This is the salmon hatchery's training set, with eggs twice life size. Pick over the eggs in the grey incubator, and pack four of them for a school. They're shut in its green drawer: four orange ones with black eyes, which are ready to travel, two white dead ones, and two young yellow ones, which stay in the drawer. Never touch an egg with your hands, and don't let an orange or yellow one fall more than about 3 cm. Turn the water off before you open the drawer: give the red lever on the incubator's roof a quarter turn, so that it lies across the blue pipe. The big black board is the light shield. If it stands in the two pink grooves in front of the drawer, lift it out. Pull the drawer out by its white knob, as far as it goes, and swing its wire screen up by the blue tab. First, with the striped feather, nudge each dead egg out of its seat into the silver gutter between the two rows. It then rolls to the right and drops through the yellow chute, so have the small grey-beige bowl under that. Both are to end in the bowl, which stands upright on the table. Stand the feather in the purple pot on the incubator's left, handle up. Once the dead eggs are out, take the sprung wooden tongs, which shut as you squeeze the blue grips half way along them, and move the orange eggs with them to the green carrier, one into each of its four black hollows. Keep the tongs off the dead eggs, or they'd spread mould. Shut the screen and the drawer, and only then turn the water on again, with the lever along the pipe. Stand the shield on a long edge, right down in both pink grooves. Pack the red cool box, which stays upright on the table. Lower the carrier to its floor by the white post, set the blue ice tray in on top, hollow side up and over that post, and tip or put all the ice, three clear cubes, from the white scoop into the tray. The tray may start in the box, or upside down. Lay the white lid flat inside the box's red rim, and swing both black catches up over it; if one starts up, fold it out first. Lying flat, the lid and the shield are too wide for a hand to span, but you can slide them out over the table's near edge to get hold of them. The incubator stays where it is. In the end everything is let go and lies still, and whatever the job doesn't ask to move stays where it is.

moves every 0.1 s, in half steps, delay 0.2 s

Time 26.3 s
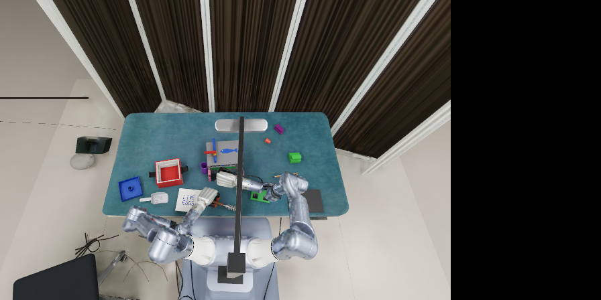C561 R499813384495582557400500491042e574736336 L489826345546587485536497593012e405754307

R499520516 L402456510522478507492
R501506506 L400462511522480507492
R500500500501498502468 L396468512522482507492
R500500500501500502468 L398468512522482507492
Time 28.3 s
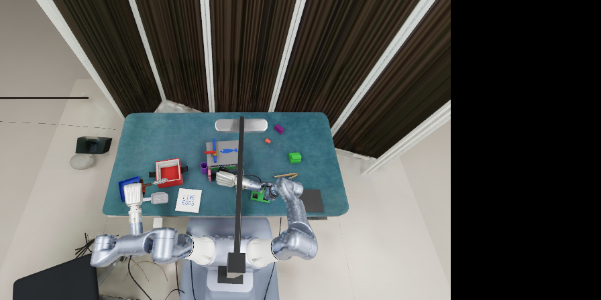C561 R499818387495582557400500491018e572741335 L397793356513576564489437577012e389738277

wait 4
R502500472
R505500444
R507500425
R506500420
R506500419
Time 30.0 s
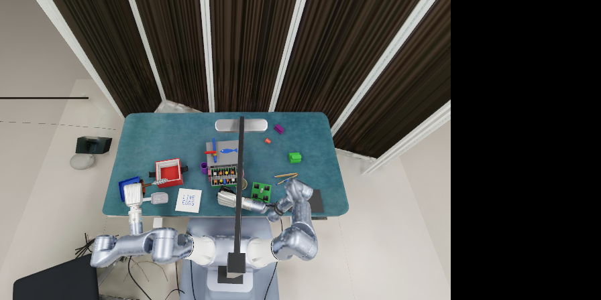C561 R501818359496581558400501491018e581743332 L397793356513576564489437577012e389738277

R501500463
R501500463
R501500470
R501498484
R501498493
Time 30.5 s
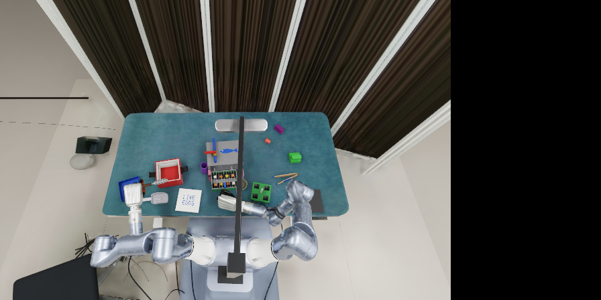C561 R502818353496581558400501491018e583744331 L397793356513576564489437577012e389738277

R499500498498500501520
R499500498500500500520
R499500498500500500511
hold
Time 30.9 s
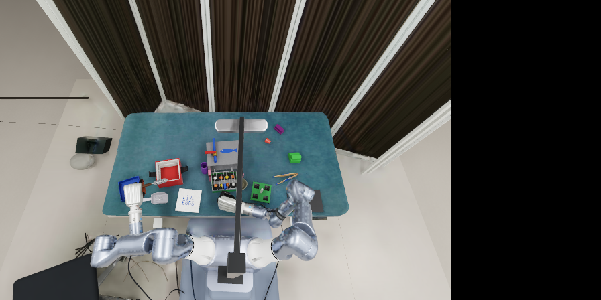C561 R502818353495582558400501491027e583744331 L397793356513576564489437577012e389738277

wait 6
R500480491
R502460481
R500450491505500502500
R500454504511500503500
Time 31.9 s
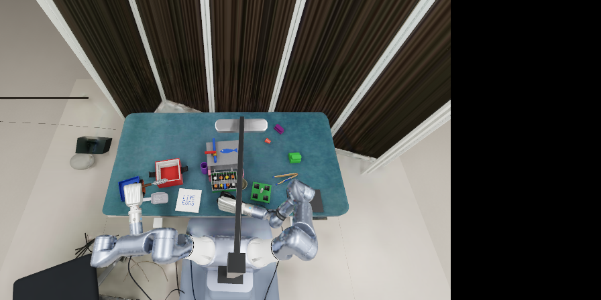C561 R502814350496582557400501491028e584743331 L397793356513576564489437577012e389738277

R499456537521500503500
R497456560530498502500
R498484553523500502500
R498512532510500502500
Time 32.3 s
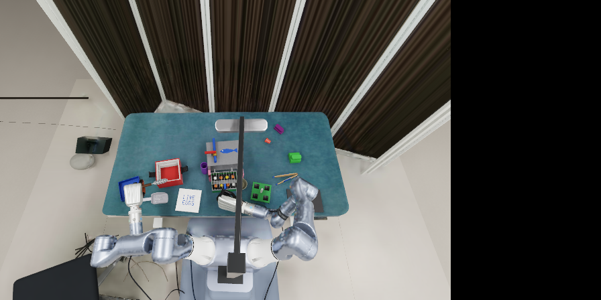C561 R502806356494573568400500491028e585740332 L397793356513576564489437577012e389738277

R496530518
R497530517
R500518509
R500506504
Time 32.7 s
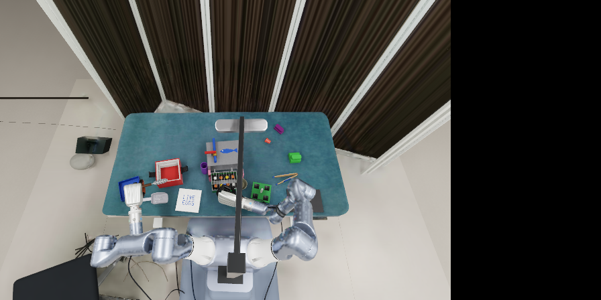C561 R501809361493571570400499491028e584742332 L397793356513576564489437577012e389738277

R501500502502500499475
R500500500502500499475
R500500500500500500491
hold
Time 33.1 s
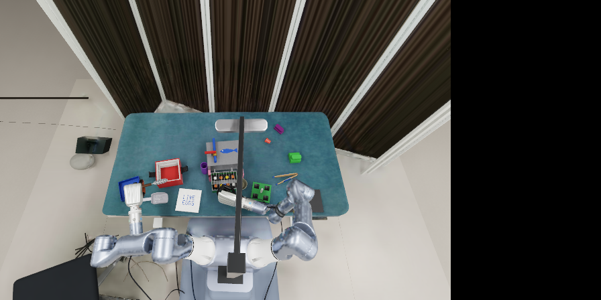C561 R501810361493570571400500491012e583743332 L397793356513576564489437577012e389738277

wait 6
R499490503486500498500
R500480504473500496500
R498476505469498496500
R499476507469498496500
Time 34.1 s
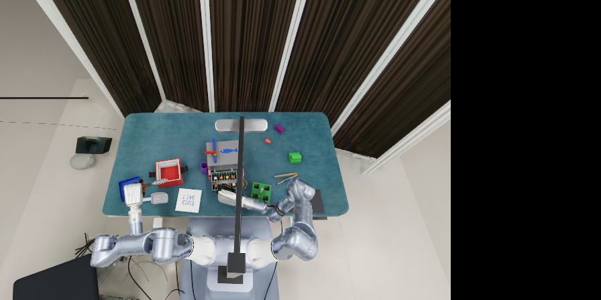C561 R501808362494577564400499491012e583738333 L397793356513576564489437577012e389738277

R498476510468498494500
R498474510468498494500
R499476512470498495500
R499476512470498495500
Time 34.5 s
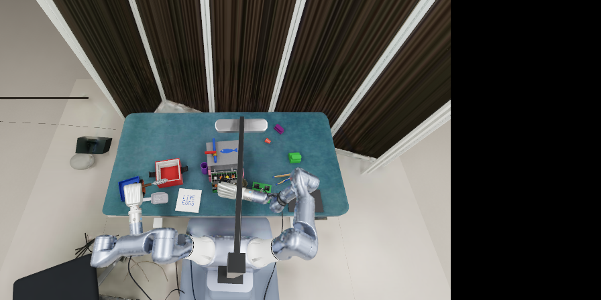C561 R501803364495590543400499492012e582723337 L397793356513576564489437577012e389738277

R498478514470498495500
R497478517472496494500
R497478517472496494500
R497478520473496496500
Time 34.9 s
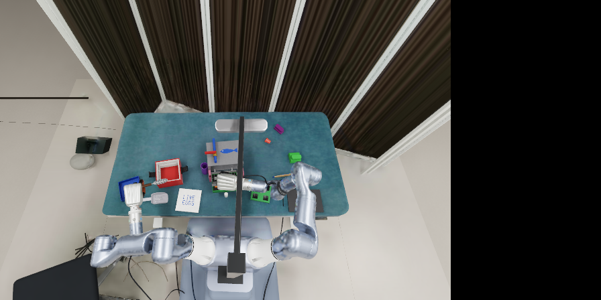C561 R501799367497598519400499492012e579710338 L397793356513576564489437577012e389738277

R496480522473496496500
R496480522473496496500
R497486515487496497500
R497492508
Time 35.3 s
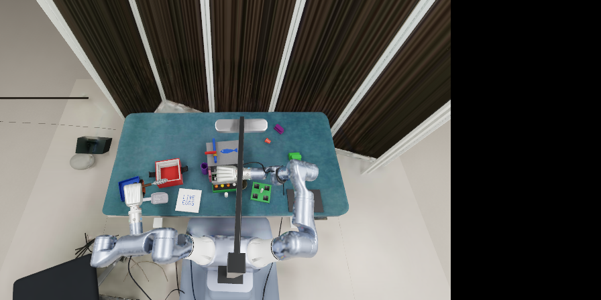C561 R501796370500600495400500493012e574703338 L397793356513576564489437577012e389738277

R495496503503498501518
R495496503503498501518
R496496502503498501510
R496496502
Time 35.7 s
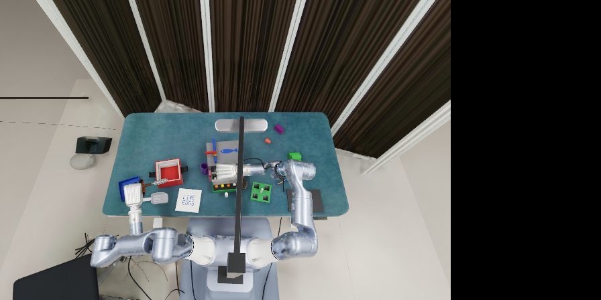C561 R501796371501600494400500491019e572702338 L397793356513576564489437577012e389738277

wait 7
R499488489514500502500
R497478477530500502500
R501482462530504505496
R502492461527504504500
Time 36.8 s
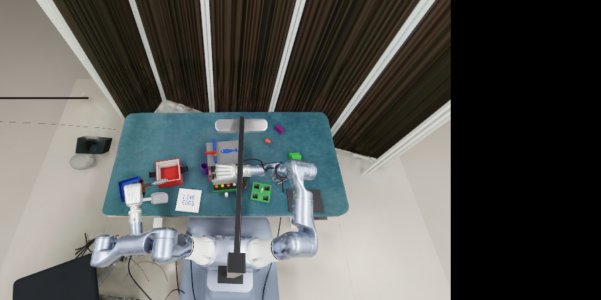C561 R500793370500600510401501489020e575702337 L397793356513576564489437577012e389738277

R503512462527504504490
R502524465528502506491
R503536462525502505486
R502532470528502506490
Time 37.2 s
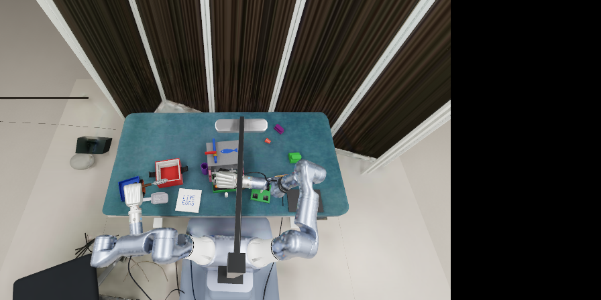C561 R501793365498594535401502490012e582708336 L397793356513576564489437577012e389738277

R500538491515502503500
R498540514504502503500
R499516541507502501500
R498500548509500500500
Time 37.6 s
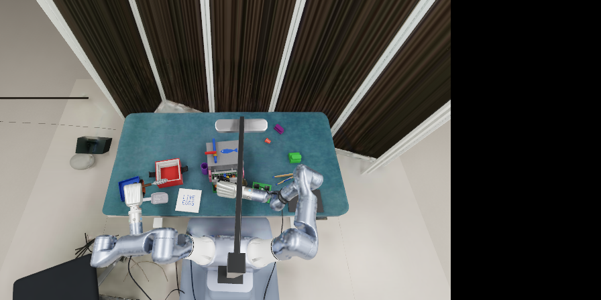C561 R500799364496588548400500490000e584719337 L397793356513576564489437577012e389738277

R496484554514500502500
R495476556520500503500
R493478557521500503500
R494482559523500502500
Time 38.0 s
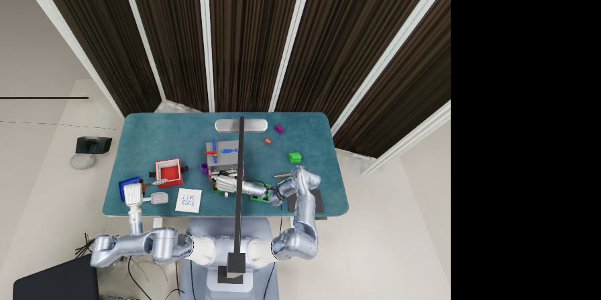C561 R500797374495583556400500491000e582722337 L397793356513576564489437577012e389738277

R492490560526500502500
R493498562527502504500
R496504549521502503500
R499508537514500502500
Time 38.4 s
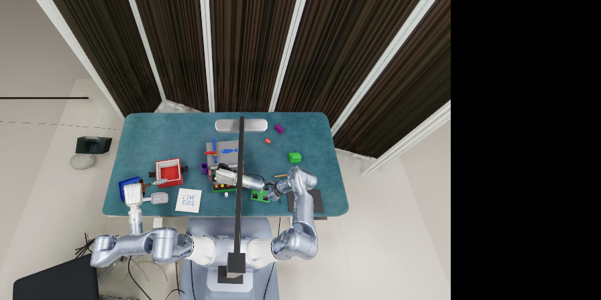C561 R498795386494571570400500490000e580726337 L397793356513576564489437577012e389738277

R500506518507500501500
R503504505
R503500485
R505496470
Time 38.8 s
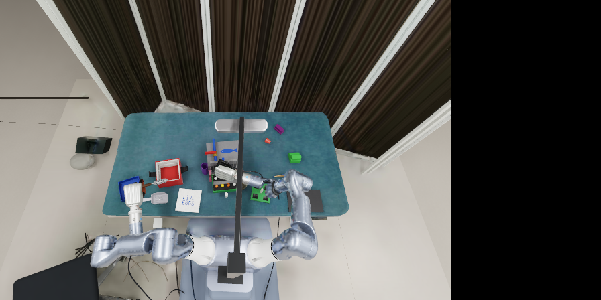C561 R498795391493566575400501490000e578730337 L397793356513576564489437577012e389738277

R504498478
R504500494
R504502503
R503502501
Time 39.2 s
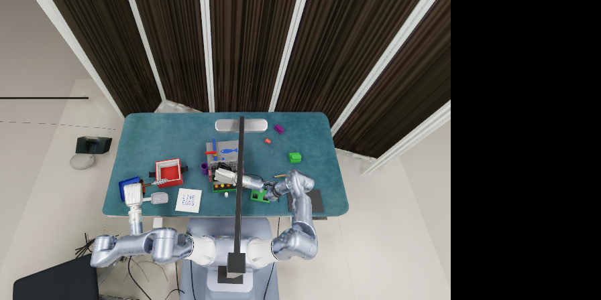C561 R498795387493566575400500490000e580730337 L397793356513576564489437577012e389739277

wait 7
R506494481496502502500 L537496501504510512492
R512490462494506505500 L572490504509520522492
R537498459479518515500 L596484507511526526492
R562508464464530523500 L594482508511524526492
R588518480460536527514 L596482507510526524492
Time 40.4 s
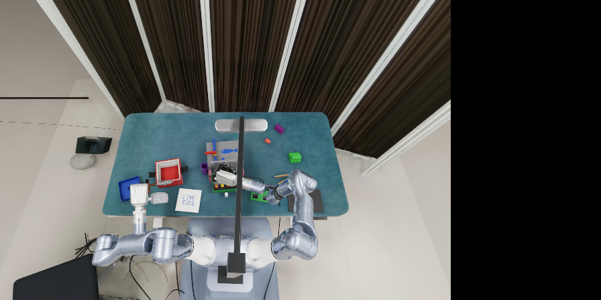C561 R501794381494571570400495496000e585730335 L408792357509575566506433574012e390741279

R598526490459536530510 L595484505511526526492
R607532504460536527517 L595484505511526526492
R608534505461536524513 L597484505510526524492
R612534508463536524519 L595484505510526524492
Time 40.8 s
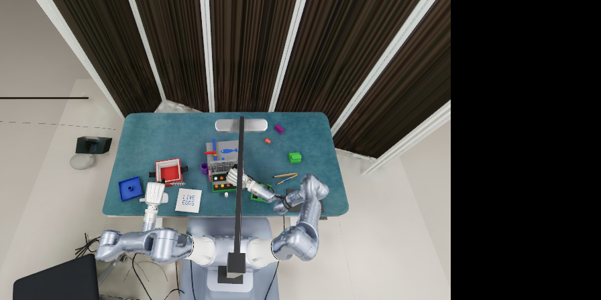C561 R520799379493588547406479525010e596732329 L426789358506571570532432566012e391743284

R610536509464534523515 L597484505508526525492
R611536511464534523520 L597484505509526527492
R611534511464534523515 L595484505509526527492
R613536510466534522519 L593486506509526527492
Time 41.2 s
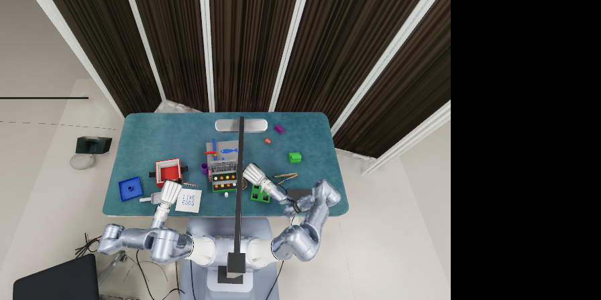C561 R541806380484596523420473554031e606731323 L445785359504567574556437554012e392743290

R613536510465534520514 L595484505509526527492
R615538509464534521516 L594484504509526527492
R614536512464532521511 L592484505508526525492
R616538512465532520507 L592484505509526527492
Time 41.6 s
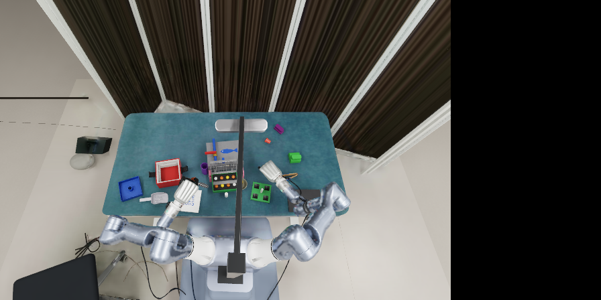C561 R562814381469595503441479578050e612728318 L463783360504563578576447538012e394741299

R616538512464532518500 L593484506509526527492
R613538510466532517500 L592484505509526527492
R611538511468530516500 L590486506509524527492
R569524507481516507500 L590488506509524527492
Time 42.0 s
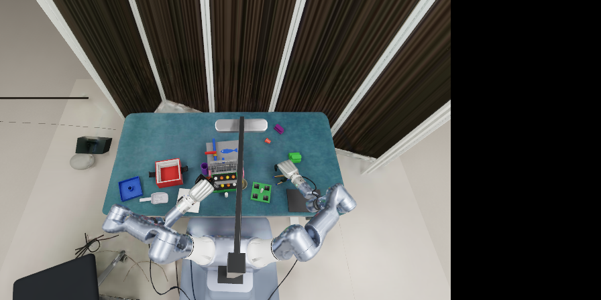C561 R583821383450586487464493593053e614726316 L482780361507558581590461520012e397737309

R529512503495502496500 L589488504510526529492
L585490504510526529492
L583492505507524528492
L578502503507524528492
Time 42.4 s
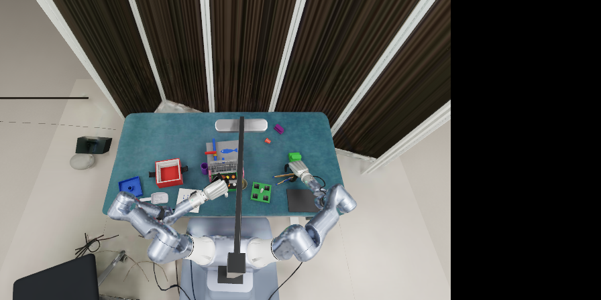C561 R592825384447583484472500596053e614726316 L499777362509553584598480502012e403731319

L572508501509526527492
L548522502507522523492
L530530502507516519492
L514536502505508511492
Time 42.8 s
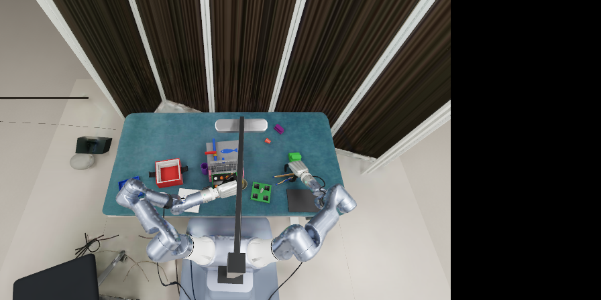C561 R592825384447583484471500596053e614726316 L513779363514551585599498485012e411726328

L505534497
L500524504
L500512513
L499504521
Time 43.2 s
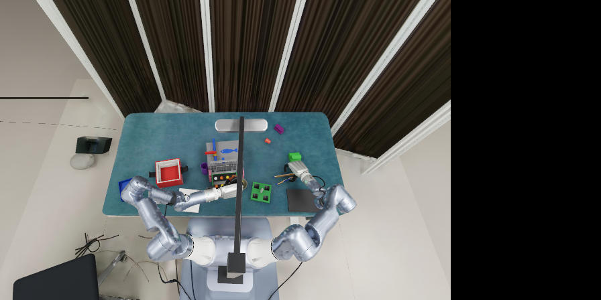C561 R592825384447583484471500596053e614726316 L514786364514550585598503482012e415726331

L499500521
L499498521
L499496521
L500496513
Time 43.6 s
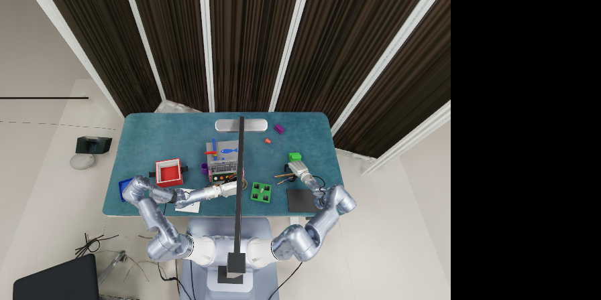C561 R592825384447583484471500596053e614726316 L514787368514550585598503482012e416726331

L501496506
hold
hold
L500480500
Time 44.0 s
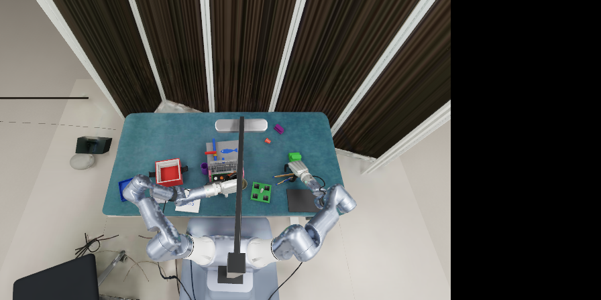C561 R592825384447583484471500596053e614726316 L514786369514550585598503482012e416724332

L500462500
L485454505
L469458514
L436470528
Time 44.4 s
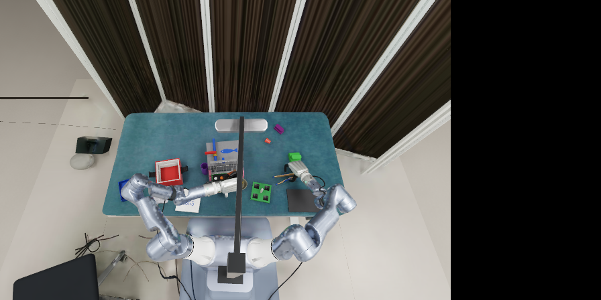C561 R592825384447583484471500596053e614726316 L512781370514551585598503482012e414720331

L414480533
L400502542
L405514537
L436528524
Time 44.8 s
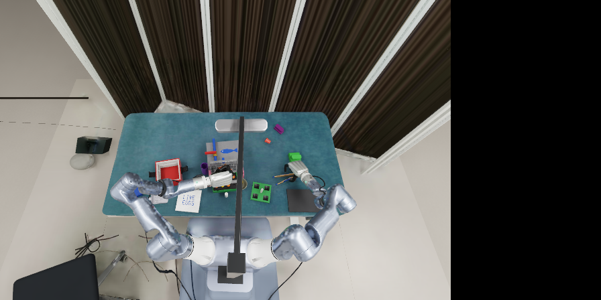C561 R592825384447583484471500596053e614726316 L497777377515551585598502482012e410712328

L465534511
L490536498
L495536498
L502522490
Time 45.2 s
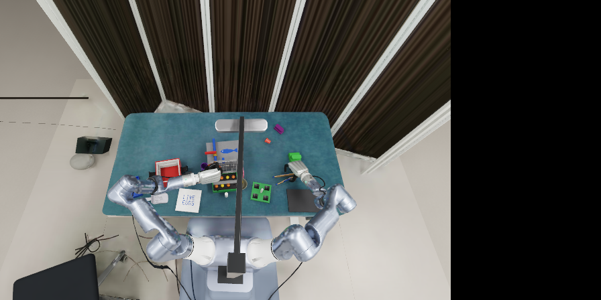C561 R592825384447583484471500596054e614726316 L488783381514550586598504482012e409714326

L501512484
L502506477
L503504476
L502502477
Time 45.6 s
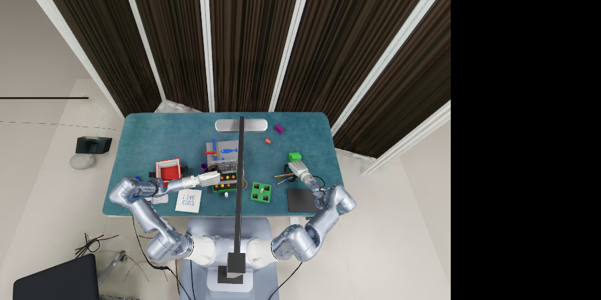C561 R592825384447583484471500596054e614726316 L488786378515549586598503481012e408717326

L499502480
L498502487
L500502496
hold
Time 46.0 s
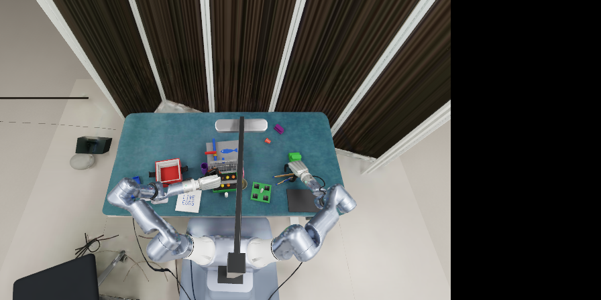C561 R592825384447583484471500596054e614726316 L489786374515550586598503481012e407717325

hold
hold
L499482498
L499462498
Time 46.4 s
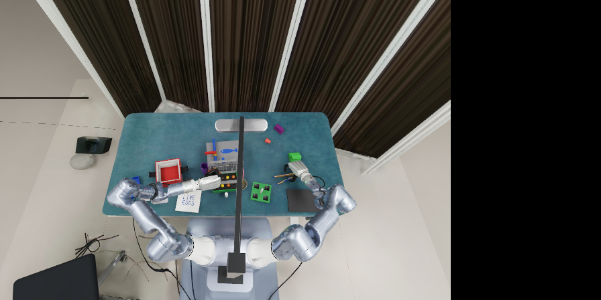C561 R592825384447583484471500596054e614726316 L488786374515550586598503481012e407716325

L481452512
L464456523505500502492
L439476543510502502492
L424496554512502501492
